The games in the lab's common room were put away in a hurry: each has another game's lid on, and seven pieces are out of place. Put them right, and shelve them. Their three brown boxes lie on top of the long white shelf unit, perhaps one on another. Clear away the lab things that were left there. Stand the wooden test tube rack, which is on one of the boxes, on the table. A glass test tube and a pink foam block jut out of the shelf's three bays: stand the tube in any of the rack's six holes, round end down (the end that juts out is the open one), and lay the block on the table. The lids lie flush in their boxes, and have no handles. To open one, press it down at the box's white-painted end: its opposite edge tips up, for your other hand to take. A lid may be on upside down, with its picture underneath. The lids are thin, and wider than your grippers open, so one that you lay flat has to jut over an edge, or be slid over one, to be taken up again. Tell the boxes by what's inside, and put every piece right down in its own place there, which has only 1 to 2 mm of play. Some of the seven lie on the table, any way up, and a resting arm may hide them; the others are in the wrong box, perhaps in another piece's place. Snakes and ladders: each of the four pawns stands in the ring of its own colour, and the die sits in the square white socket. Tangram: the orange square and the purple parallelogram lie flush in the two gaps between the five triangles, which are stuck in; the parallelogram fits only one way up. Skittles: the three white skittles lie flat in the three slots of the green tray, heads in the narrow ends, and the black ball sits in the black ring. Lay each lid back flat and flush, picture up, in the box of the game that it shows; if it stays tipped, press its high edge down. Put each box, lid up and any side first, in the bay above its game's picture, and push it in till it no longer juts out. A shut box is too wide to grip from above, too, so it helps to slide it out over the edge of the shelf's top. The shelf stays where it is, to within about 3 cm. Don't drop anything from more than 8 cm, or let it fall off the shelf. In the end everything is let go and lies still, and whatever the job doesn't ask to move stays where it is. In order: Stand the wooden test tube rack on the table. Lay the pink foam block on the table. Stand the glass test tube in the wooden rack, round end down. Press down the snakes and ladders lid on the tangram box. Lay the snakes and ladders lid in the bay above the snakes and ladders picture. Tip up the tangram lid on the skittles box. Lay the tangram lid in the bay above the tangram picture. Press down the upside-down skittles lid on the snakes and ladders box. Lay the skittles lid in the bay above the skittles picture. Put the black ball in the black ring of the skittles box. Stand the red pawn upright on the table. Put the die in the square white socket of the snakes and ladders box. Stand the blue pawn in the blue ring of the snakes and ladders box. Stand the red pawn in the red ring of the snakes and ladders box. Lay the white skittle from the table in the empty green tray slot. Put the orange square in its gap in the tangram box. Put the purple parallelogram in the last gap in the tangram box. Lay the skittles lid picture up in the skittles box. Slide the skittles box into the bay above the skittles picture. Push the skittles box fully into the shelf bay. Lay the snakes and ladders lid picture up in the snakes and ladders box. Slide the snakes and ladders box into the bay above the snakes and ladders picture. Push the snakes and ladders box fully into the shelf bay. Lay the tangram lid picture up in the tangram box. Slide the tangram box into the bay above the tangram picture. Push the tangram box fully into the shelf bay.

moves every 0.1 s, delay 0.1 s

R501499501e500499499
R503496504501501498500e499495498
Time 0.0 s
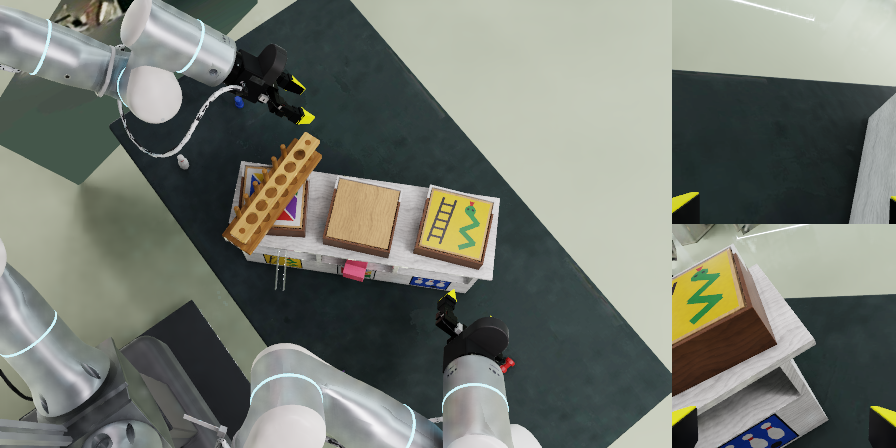C573 R562836311518564575579536450085e480758263 L484837416575566491524460411085e332751415

R506492508502502496500e497490495
R505487514504502496500e495484492
R506482518505503495500e494479488
R507477521506504494500e491475485
R506472525506505494500e489471482
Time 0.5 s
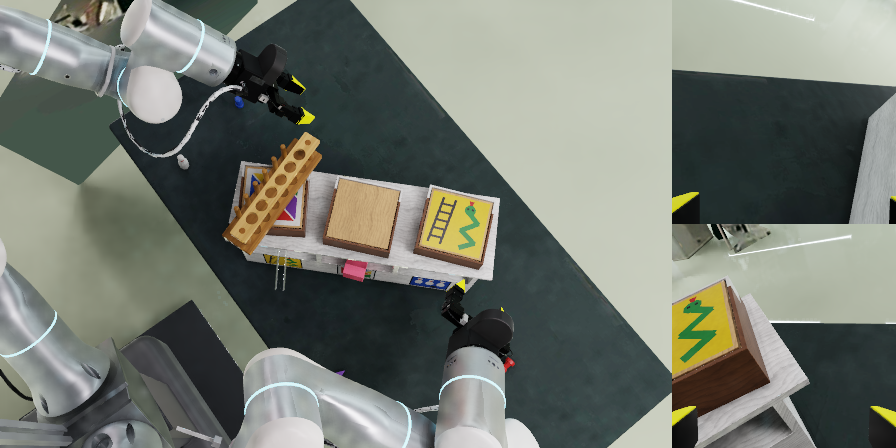C573 R568829317530558576579530446085e477751258 L484837416575566491524460411085e332751415

R504469527506506494500e488468478
R500465529507506495500e487466475
R495463529507506497500e486466471
R491463529506505498500e486465467
R485462529505505499500e485465463
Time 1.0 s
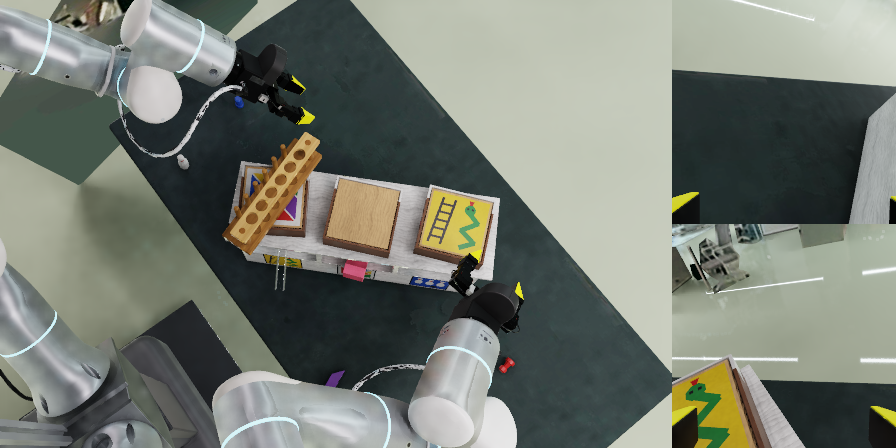C573 R572817327545550574574526438085e472738248 L484837416575566491524460411085e332751415

R478463529504505501500e484466460
R468465529503503503500e484468457
R459467528501501505500e485470454
R450471525500499506500e486473452
R444471522499497506500e486476450
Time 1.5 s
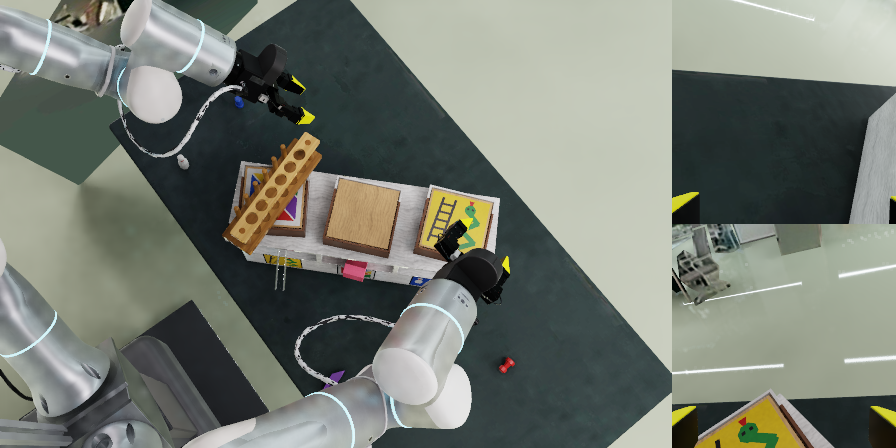C573 R562805336550553569567527431085e465724229 L484837416575566491524460411085e332751415

R431477521497495508500e488479449
R419477522497492509500e489483449
R420479513495491508500e491486450
R416483508494489508500e493490450
R411483505494487506500e495493452
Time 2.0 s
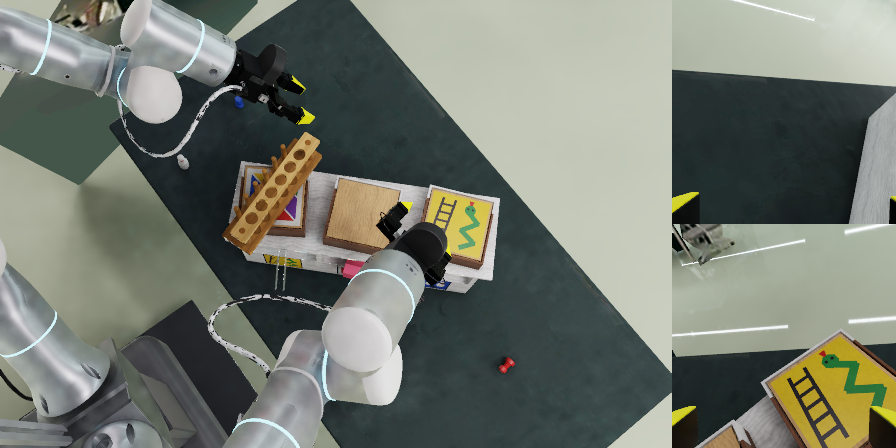C573 R530800341535568564569527433085e460716206 L484837416575566491524460411085e332751415

R411485499494486506500e497496454
R415487493493485505500e498498457
R419488489494486504500e500500461
R425488487495486503500e501502465
R434492484494487502500e502503469
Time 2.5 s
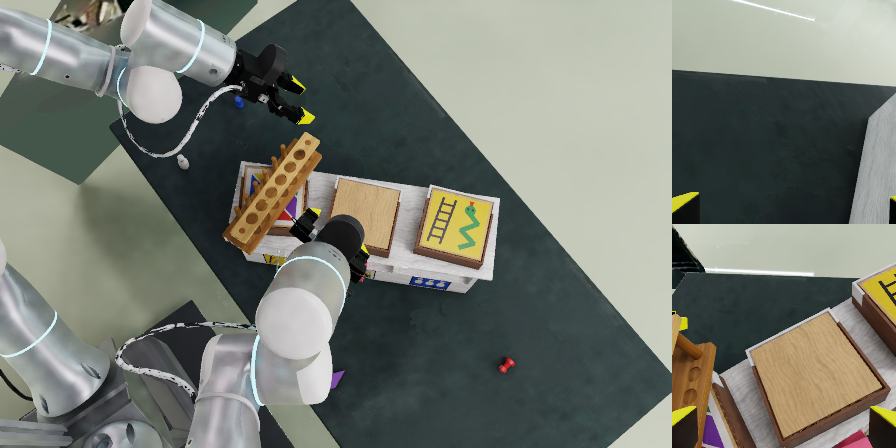C573 R493798336516580559580524446085e459715188 L484837416575566491524460411085e332751415

R444493485495489502500e502503475
R454493487497490501500e502503480
R467495489498492500500e502503485
R479497493499495500500e501502490
R490498497e501501496
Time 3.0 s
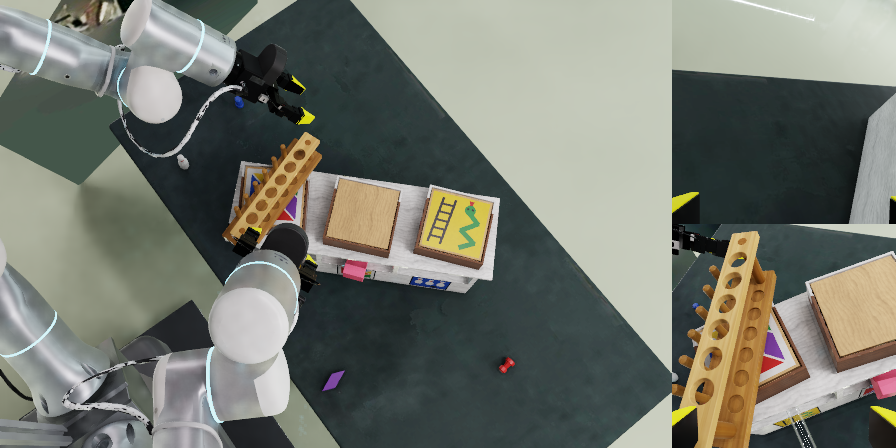C573 R474797330506584555587522456085e460716179 L484837416575566491524460411085e332751415

R496499499
hold
hold
hold
R497503511497501499468
R496506523494503498468
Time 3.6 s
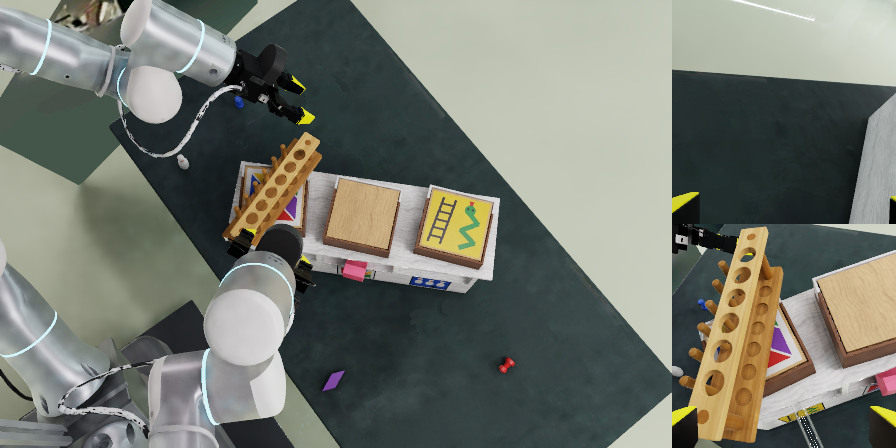C573 R472797331507585552586521454064e457715186 L484837416575566491524460411085e332751415

R496509540491504496481
R495512549489504495500
R495514554488504495500
R494515554488505495500
R496516548490504495500
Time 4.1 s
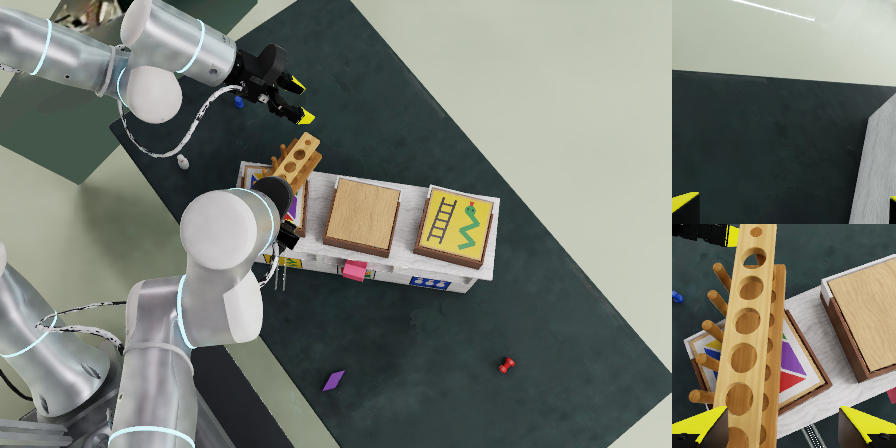C573 R470803352516593534583506445054e446714210 L484837416575566491524460411085e332751415

R497518541492503496500
R501524526496502498500
R505528515
R507527505
R507523503
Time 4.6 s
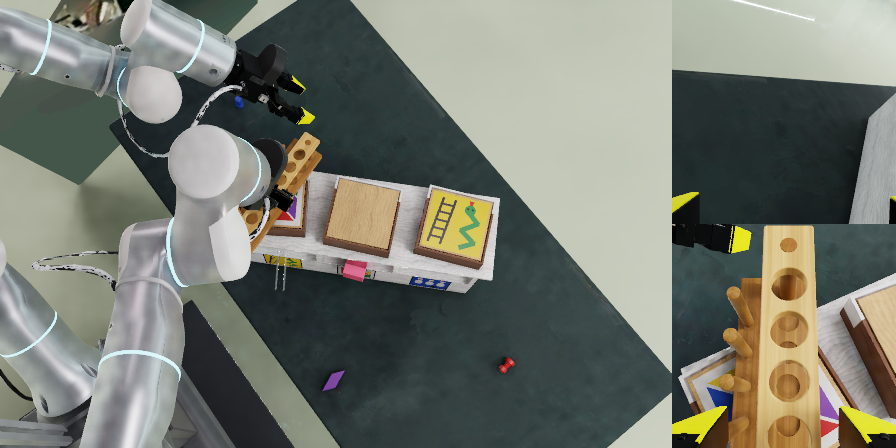C573 R470812361519594529583501444054e441717226 L484837416575566491524460411085e332751415

R505513502
R503509499
R502504499
R502502500
R502502500
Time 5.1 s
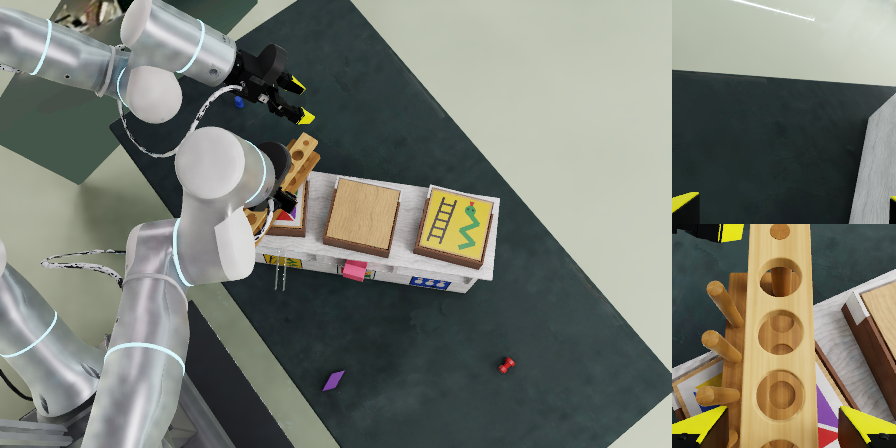C573 R471814362519594529583501444053e441718229 L484837416575566491524460411085e332751415

R502502500
R502502500
hold
hold
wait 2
R500500500499500500460
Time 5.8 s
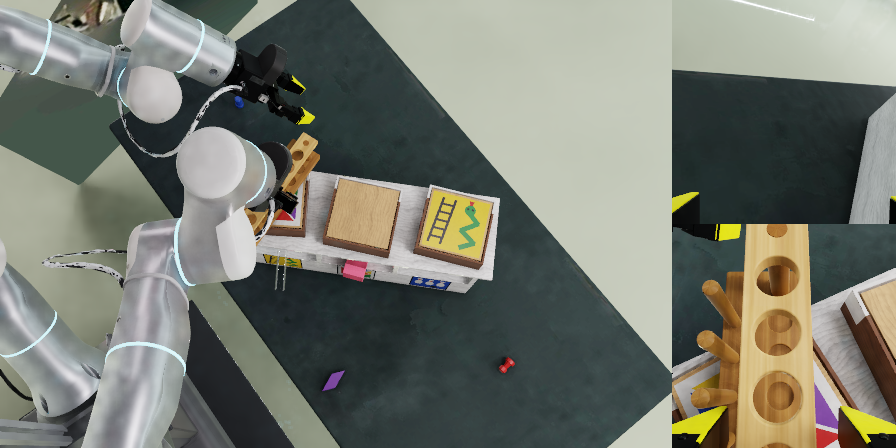C573 R471815362519594528582500443046e441718229 L484837416575566491524460411085e332751415

R500500500499500500460
R500499501500500500462
R499499501500500500467
R499499501500500500467
R499499501500500500467
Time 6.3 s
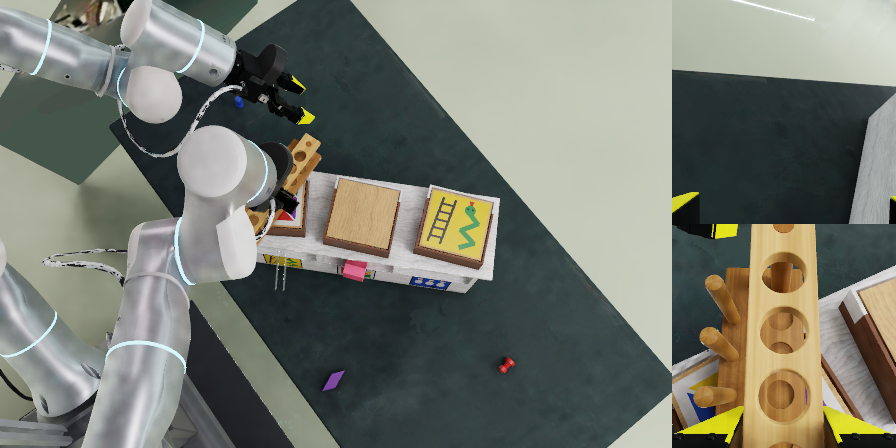C573 R471815362519594528582500443034e442718229 L484837416575566491524460411085e332751414

R499489501
R499480501
R507473497 L503494492504506502478
R515471491 L506489484507511504478
R535477476501501500490 L514472469515521506487
R551482465501502500490 L520460455521530509500
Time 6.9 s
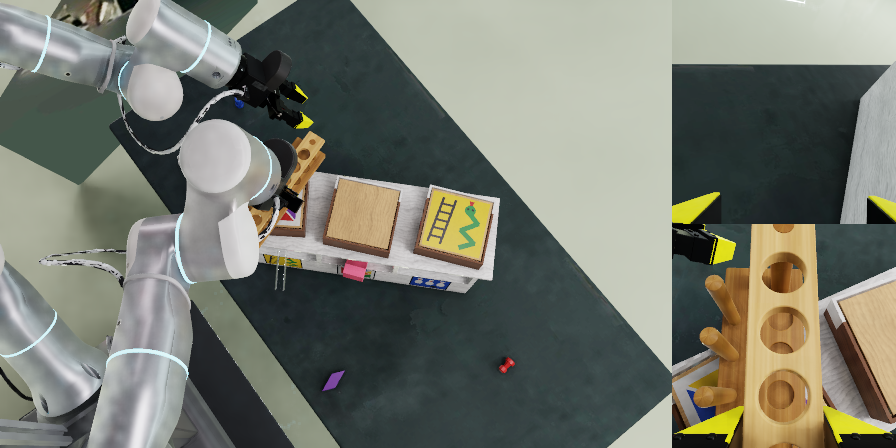C573 R477806358519594528583499444034e445717223 L484837408566573484510470405063e334748411

R559489457501504501490 L526450448524534508500
R560493456501504501490 L530447444524535507500
R559496456500503501490 L529457438524536508500
R559498456500503501490 L531463434523536508500
R559499457501504501490 L530471430523536509500
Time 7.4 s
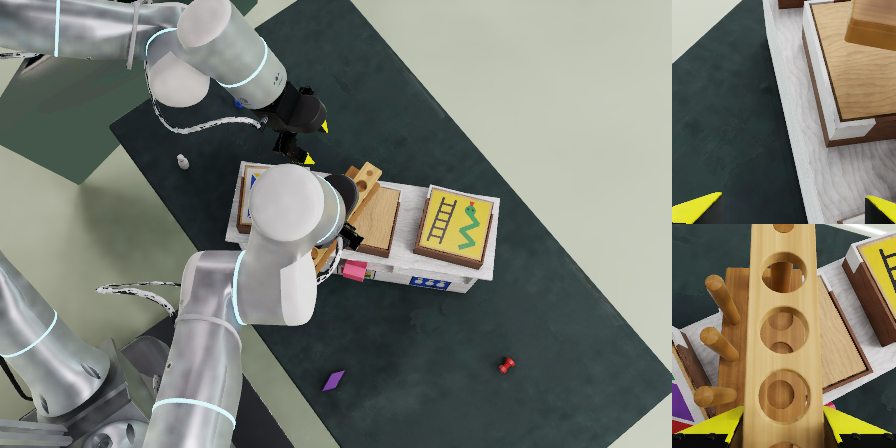C573 R504802338521594527581499442034e456715207 L491823383538591485452505412063e346739401

R559501457501504501490 L529478429523536509500
R558501457500503501490 L528485426522537509500
R558501457500503502490 L526491426522537510500
R559502457501504502490 L524500427521535510500
R559502457501504501490 L523507427521534510500
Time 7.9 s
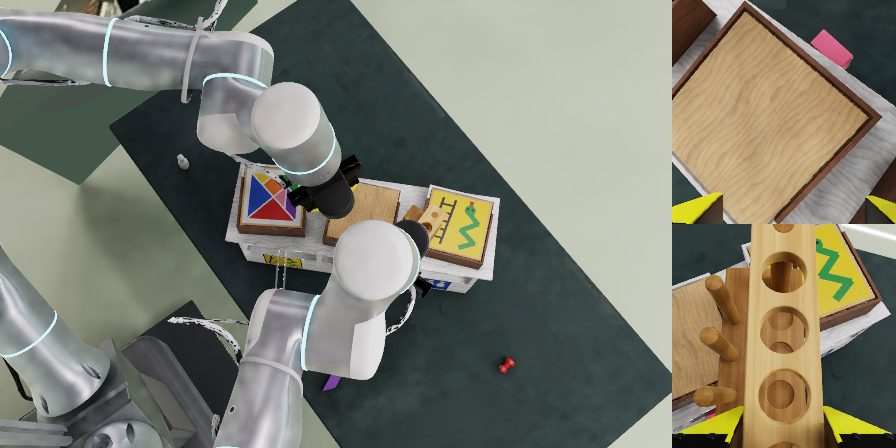C573 R534802317522594527579499439034e467717193 L500819353513599510406516470063e373736384

R557506457500504501490 L519519434520532510500
R556509457500503501490 L517528438518530509500
R555514458500503501490 L512543445516525508500
R555518459501504501490 L508554451514521508500
R553524460501504501490 L504546468510516507500
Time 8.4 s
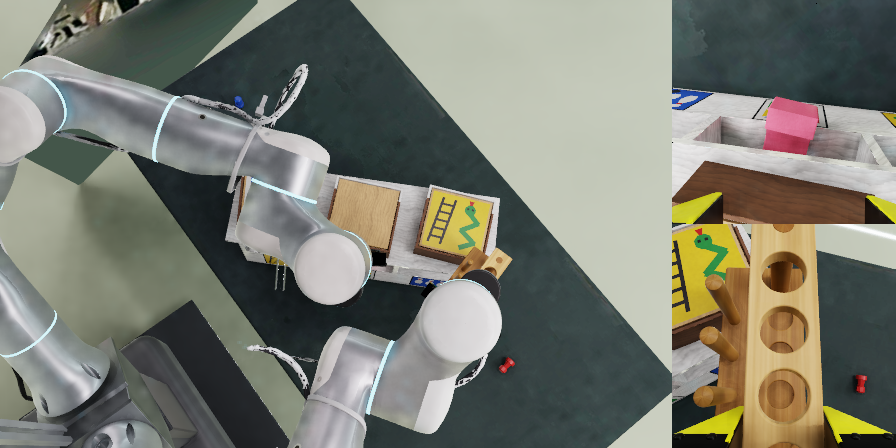C573 R560807299522594526578499437034e476722185 L506835330509594533402503517063e392738367

R552528460500504501490 L503531482506510505500
R551533460500504501490 L503513494503504502500
R550537462500503501490 L502504499
R549542461499503501490
R548544461499504501490
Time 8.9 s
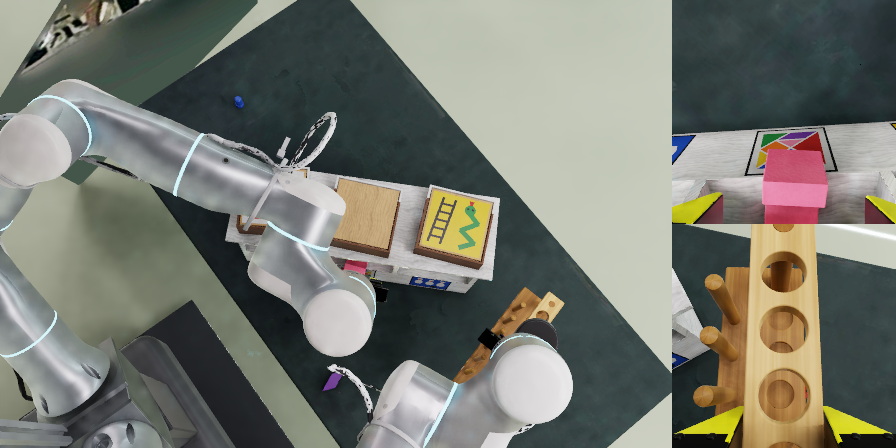C573 R583823282523594527576500435034e485727185 L507841327508593536403500523063e398741361

R547545462499504501490
R547545462499504501490
R547545464499503501490
R546544465499503501490
R546544465499503501490
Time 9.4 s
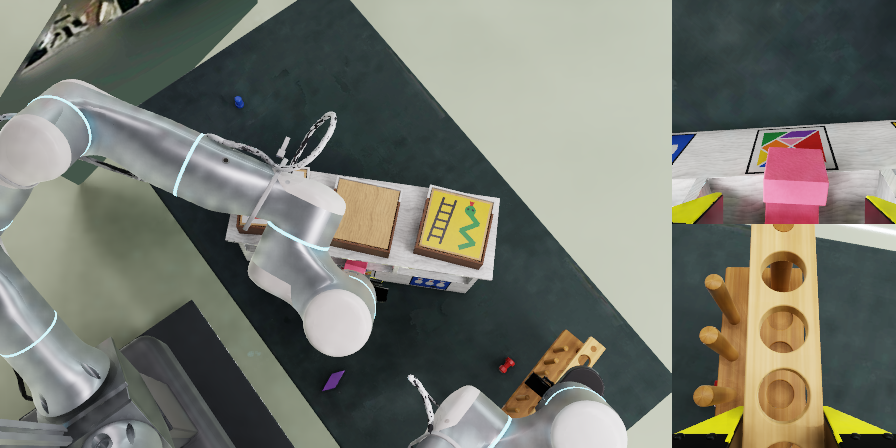C573 R605843266523594526574501433034e496735191 L507841327508593536403500523063e398741361

R547544465
R537542472
R527541480499503500490
R512537491
R502533498
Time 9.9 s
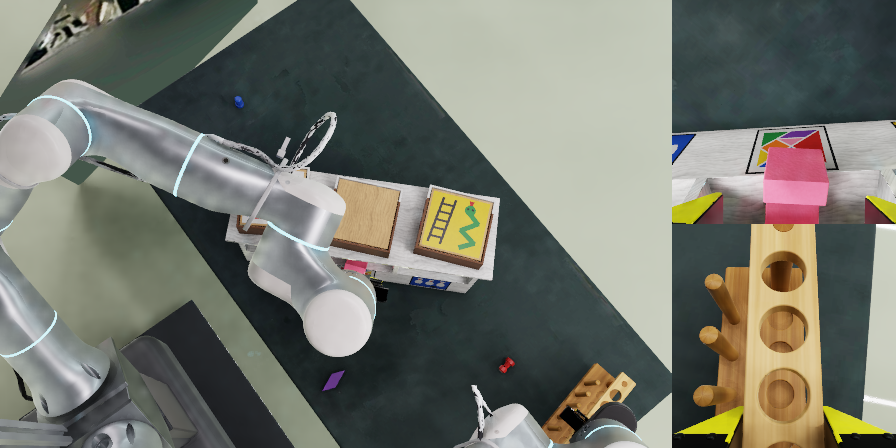C573 R619860256524594525572500430034e505745196 L507841327508593536403500523063e398741361

R498521501
R498512502
R499504502500500500519
R499501501500500500519
R500500501500500500516
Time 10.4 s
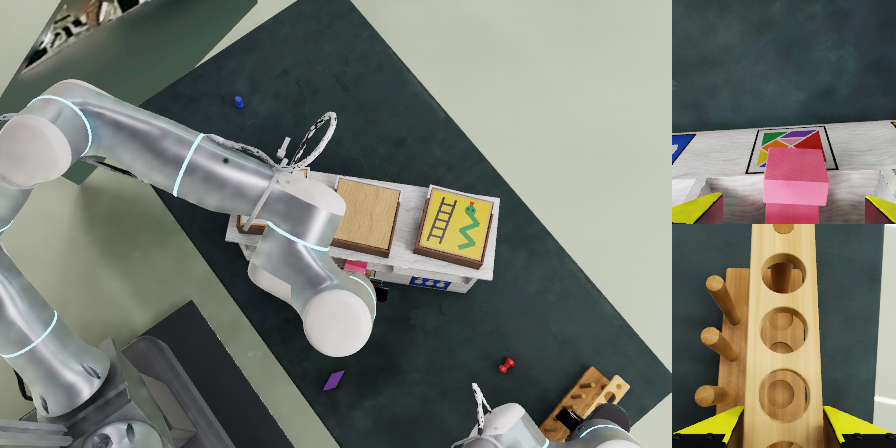C573 R619865256524594524572500431050e507747198 L507841327508593536403500523063e398741361

hold
hold
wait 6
L500508504500501500500
L499517508500502499500
L498526513500503500500
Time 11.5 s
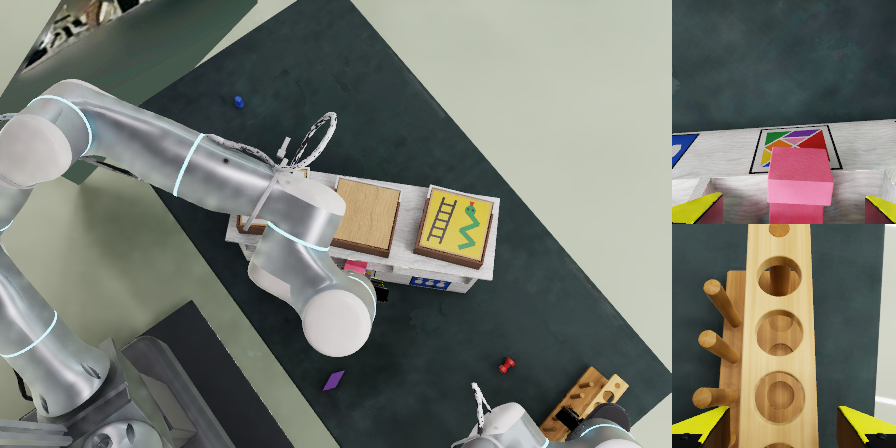C573 R619865256524594524572500431052e507747198 L508843328511593536403501526063e398742362

L497530517
R497489497 L498528516
R494478494 L498527512
R485470497503499501489 L499523508
R477469500505498502489 L500519506
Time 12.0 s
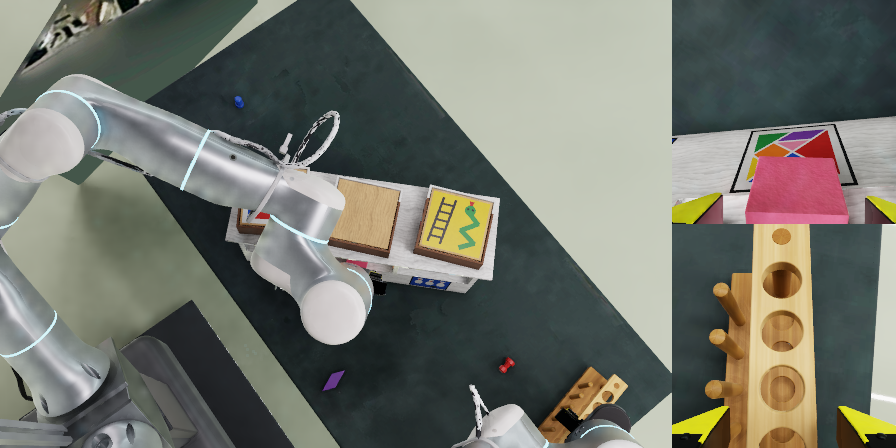C573 R614857256522594526572502431045e504744191 L508855334511593536404501527063e399745365

R458481511510495506493 L500511503499500501466
R443492522514493509500 L500505502499500500466
R435498526516493511500 L501501501500500500479
R435498528516493511500 L500501501500500500488
R436498527515493511500 L500501501500500500488
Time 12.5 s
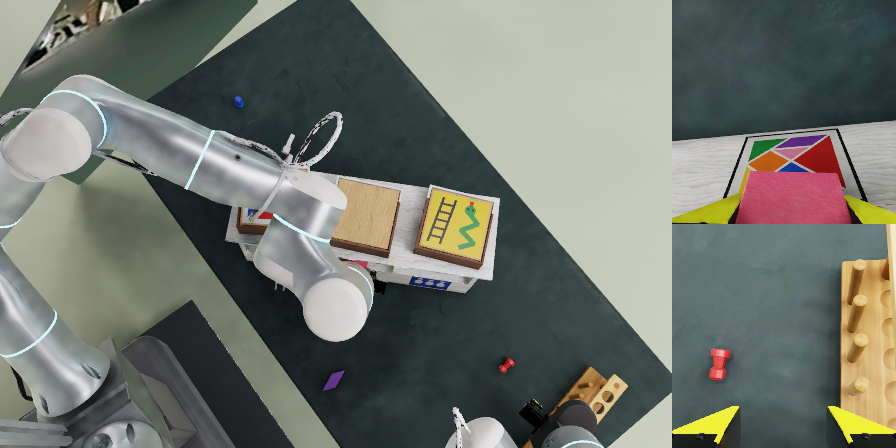C573 R587854267503587549577529443041e499740176 L509857334511593536404500527041e400746366

R437500525515493511500 L499501500500500500488
R437500525514493510500 L498497493
R437500524513494510500 L498494487
R436500525513494509500 L496494470
R437501525512494508500 L495496456
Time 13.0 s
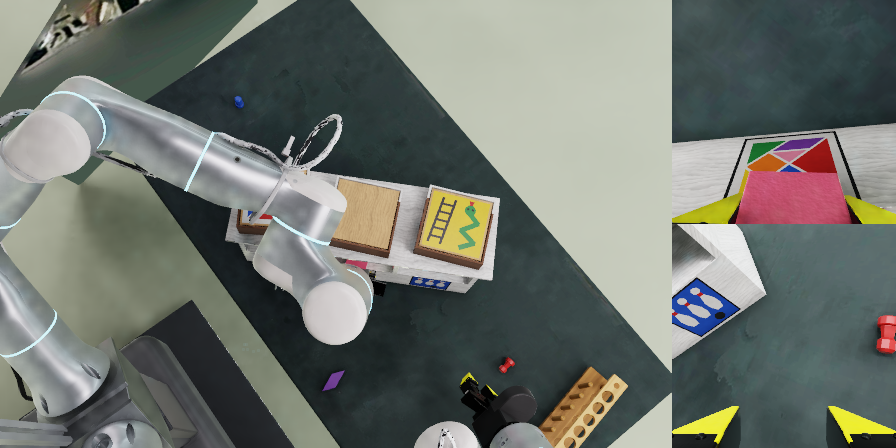C573 R559854279484573567576552461041e497741167 L508856331510593536403500526041e401746364

R436501525511495508500 L494493450
R436501525511495507500 L494490452
R436502525510495506500 L499464470
R436502524509496506500 L502440487500503500490
R434503525508496505500 L506424498499502498490
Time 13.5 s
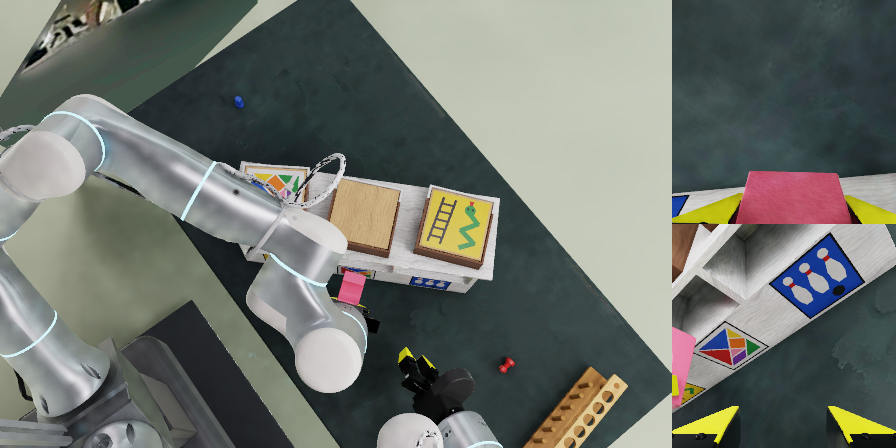C573 R526854294471554579570568479041e497742167 L504843315509593536405497530041e399741357

R433503525507497505500 L507421502499501496490
R433503526506497504500 L504434514500503497490
R433503526506496503500 L502446524500505498490
R433503526506496503500 L499466544499507498490
R434503525505497504500 L498480559499508498490
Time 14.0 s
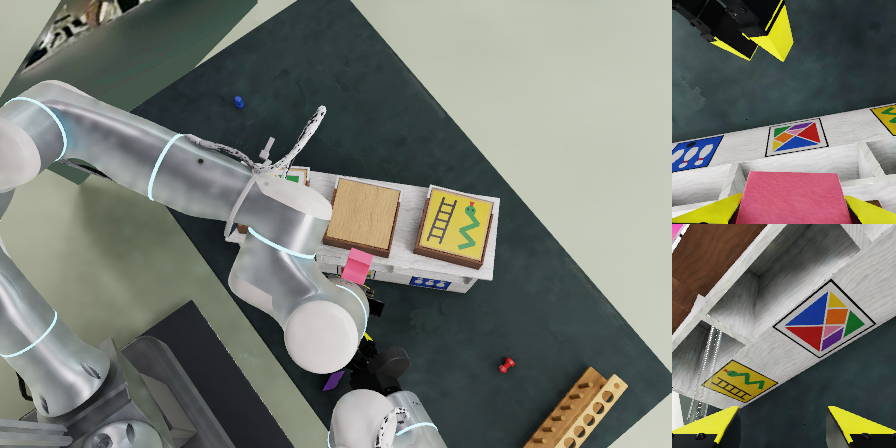C573 R499854306467543584567573490041e500743173 L506819322515593535408500539041e389734361

R435503525505497504500 L495493574500508500490
R437503524505497503500 L495499579499508500490
R456503517503498502500 L495500580499507500490
R474502511502498502500 L494500581499507500490
R491502505 L495500580499508500490
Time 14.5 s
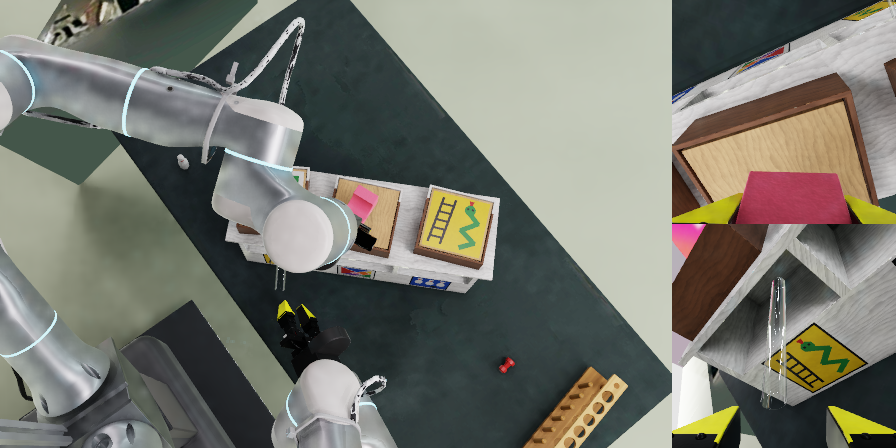C573 R474854316462535586564576497041e504745182 L506817355522593531418500557041e376733378

R498502501 L495501580499508500490
L495502580499507500490
L495503579499507500490
L495508574499507500490
L495513569499506500490
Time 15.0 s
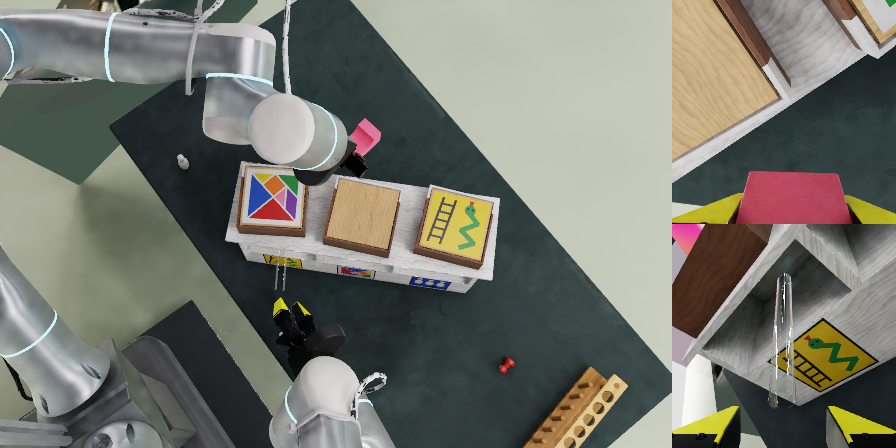C573 R474854316462534586564577498041e505746183 L506818392528592526433499574041e365738394

L495522560499505500490
L496528553498505500490
L496539544498505501490
L496547539499504501490
L496559528499504501490
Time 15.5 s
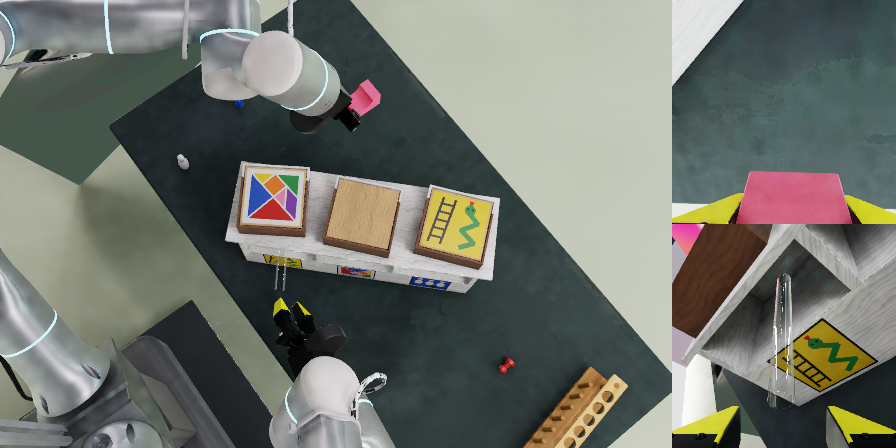C573 R474854316462534586564577498041e505746183 L506829412532592522442500581041e363745402

L496568520499503501490
L494579513499503502490
L494585510499503503490
L496578507498503503490
L499567506498503503490
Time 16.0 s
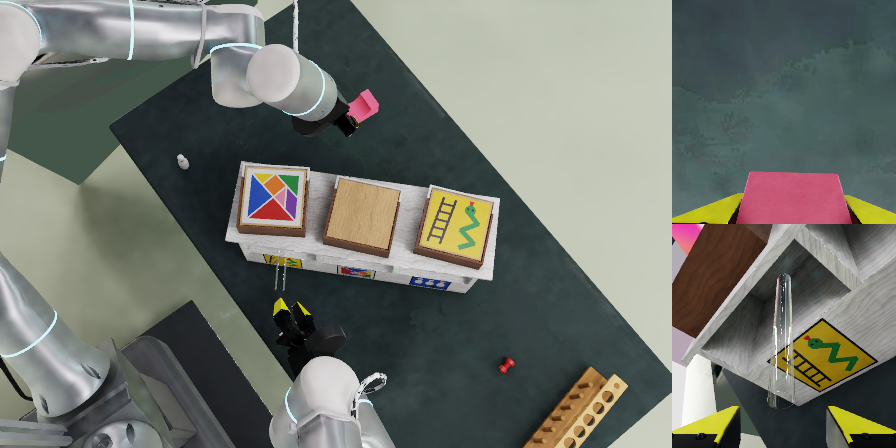C573 R474854316462534586564577498041e505746183 L506861419533592520447500585041e368757409

L500540504
L499518501
L501503500
L502499500
L502499500
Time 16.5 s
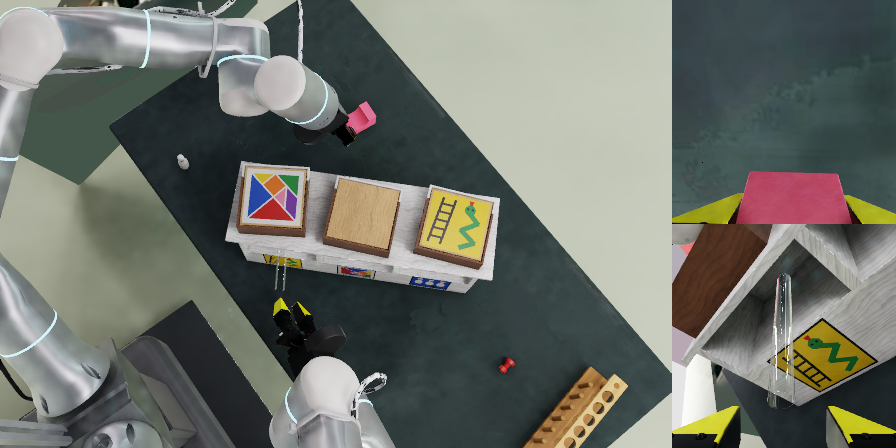C573 R474854316462534586564577498041e505746183 L506871420532593519448500586041e372764412

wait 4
L500513500
L499526500
L497527500
L496520500
L499508501500500500518
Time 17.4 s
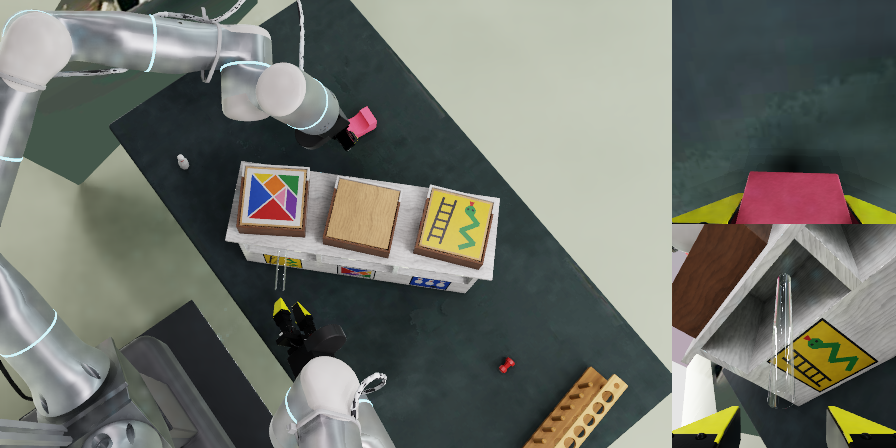C573 R474854316462534586564577498041e505746183 L506878420532593519449500586041e373767412

L500502501500500500518
L499502501500499500513
hold
hold
hold
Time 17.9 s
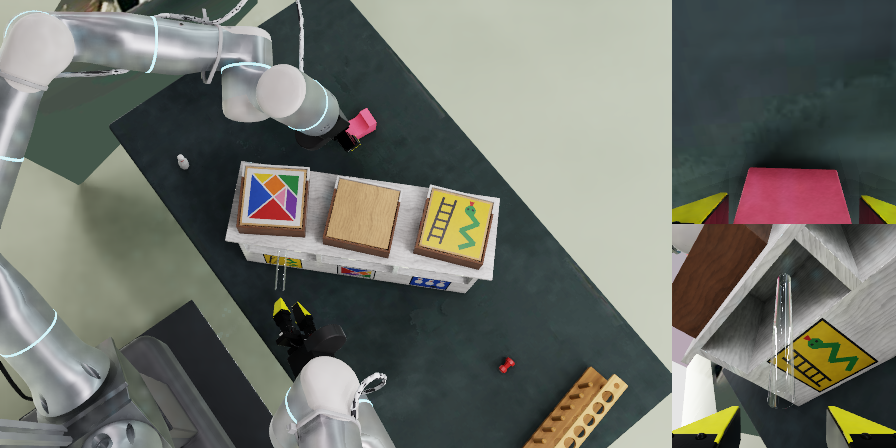C573 R474854316462534586564577498041e505747185 L506879420532593519448501585058e373766412

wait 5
R498502508 L496488497
R496503516500501500500 L493477495
R493504524 L495463491499500499460
R491505528500501500500 L498454488497498499460
R490505526 L516452476490495497460
R489506523 L534451466484492495461
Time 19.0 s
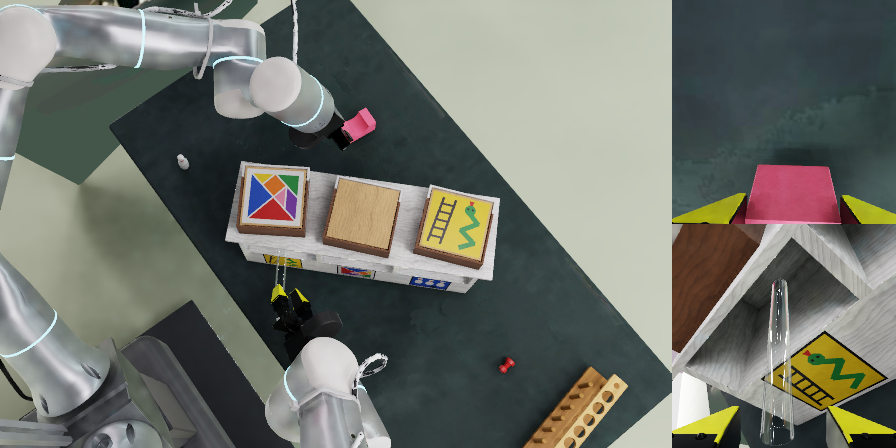C573 R472857326464534587564577496041e507749193 L505865414531594513445507583040e370762411

R492505518 L542455461481491495461
R493505514 L543458459480491496461
R496502508500499500468 L542460458480491496490
R498500503500499500468 L543460457481491496490
R499499501501500499482 L542461456481492496490
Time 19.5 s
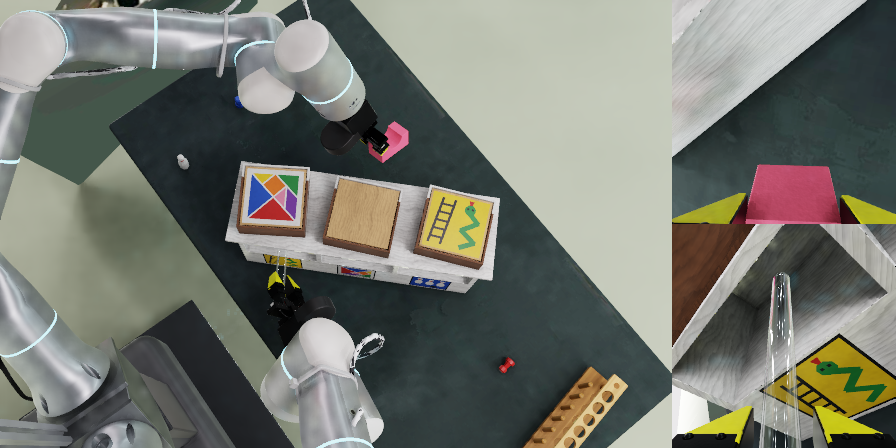C573 R469859331464534587564577496019e509751200 L524845395537592486432537563040e377764409

R500499501501500500492 L542460455480492496490
R500499501500500501492 L541461456480491496490
R501500501500500500492 L540462456480491496490
R500495495 L539464456481492496490
R499489490 L538465457482493496490
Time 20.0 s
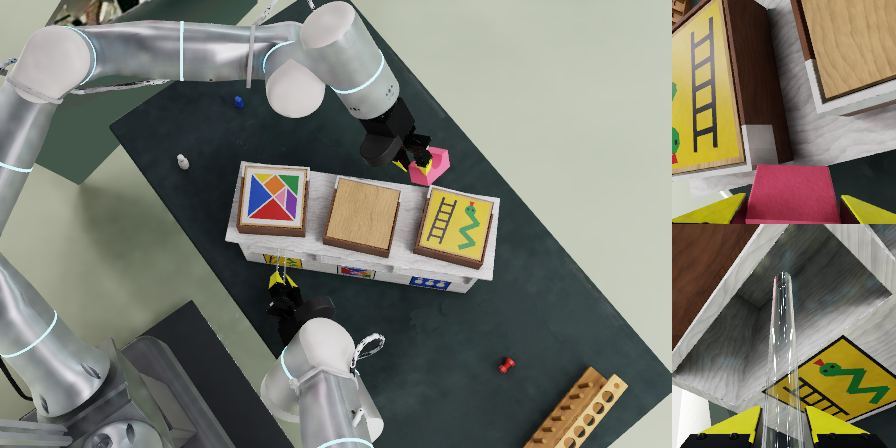C573 R469857330464534587564577496019e508750195 L544824373548579461426560530040e387770405

R498489466 L527474468487496497490
R497491446 L517483478492498498490
R498493431 L508492489496498499490
R499494426 L504496496
R509494433499498500490 L501497498
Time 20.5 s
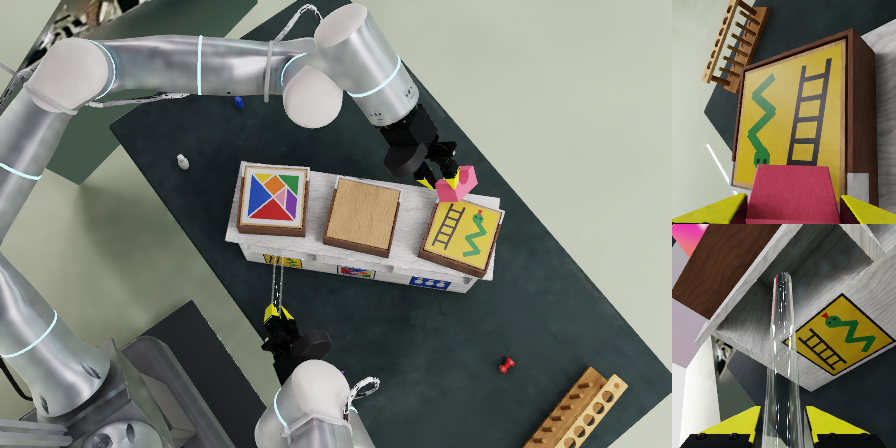C573 R467854307463534586564577498019e503746178 L550819366552573456426564520040e392773402

R519494442498494501490 L500497499
R547491468496487501490 L500497499
R570490488494482502490 L500497499
R588490500493480501490 L500498499
R590492502492479501490 L500498499
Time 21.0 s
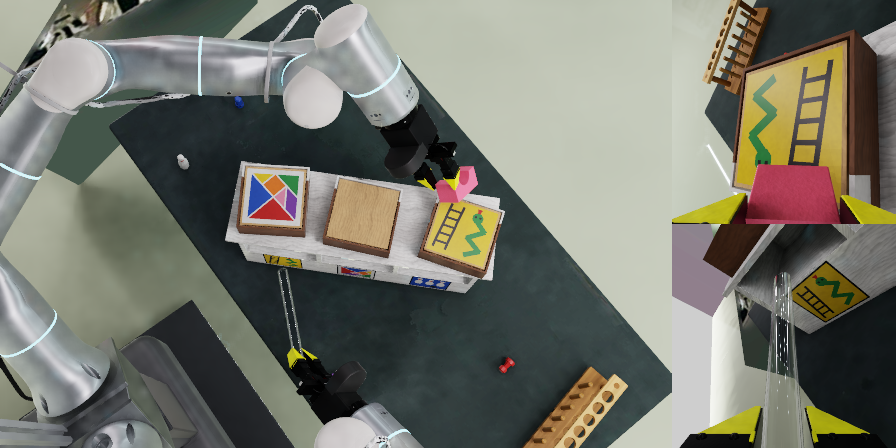C573 R486849291436539566559580510019e498745164 L550819366552573455426564520040e392773402

R587495502492479501490
R585496503491478500490
R581495501490479497490
R576493501490481495490
R570489497489482493490
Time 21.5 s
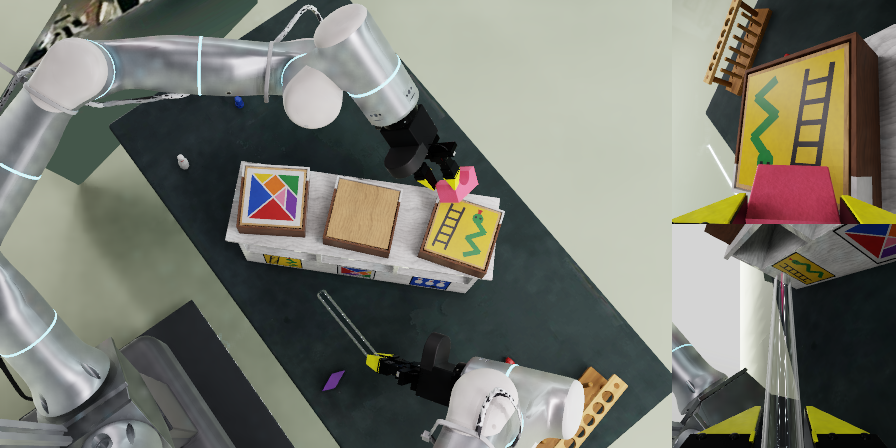C573 R521844286415547526552583521019e509752188 L550818366552573455426564520040e392773402

R568488494488482491490
R566484492488485488490
R563481493489487484490
R559478489490488481490
R556475486490490480490
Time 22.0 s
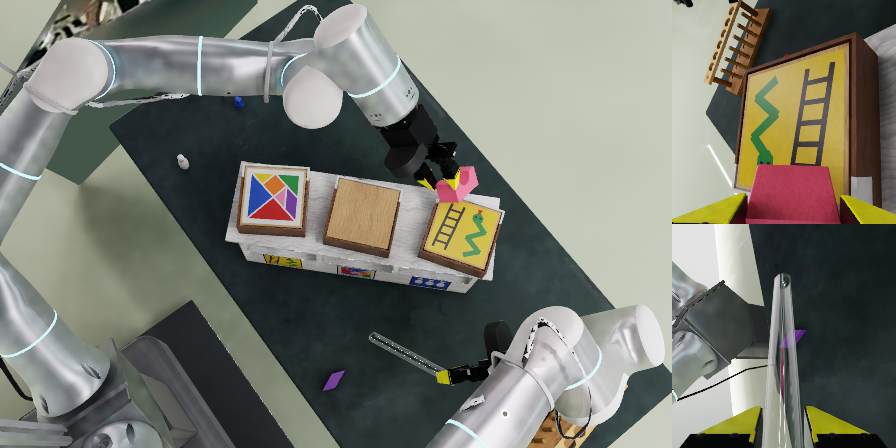C573 R556834275428569487566573519019e512759215 L550818366552573455426564520040e392773402

R553472481490491478490
R553472477490492475490
R550469474490492474490
R547467470490493474490
R546468467490493474490
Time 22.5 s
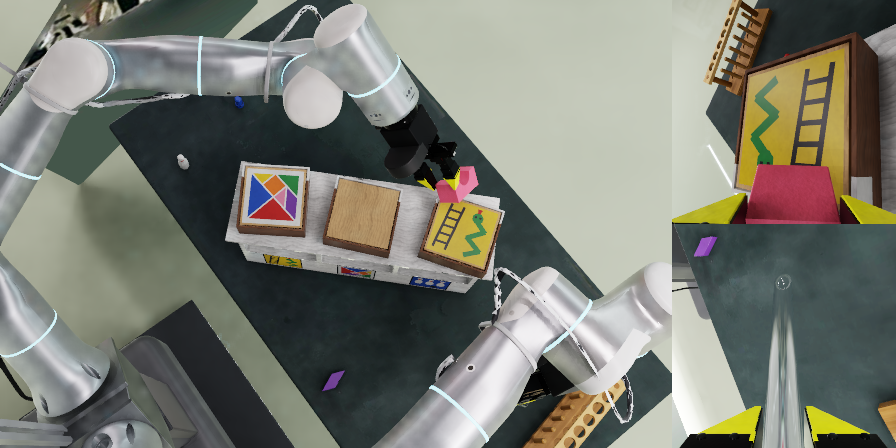C573 R585821262470589465590539520019e506752219 L550818366552573455426564520040e392773402

R546469464490493474490
R547470464490493475490
R548470464490493475490
R534489471492495482490
R519508477495497489490
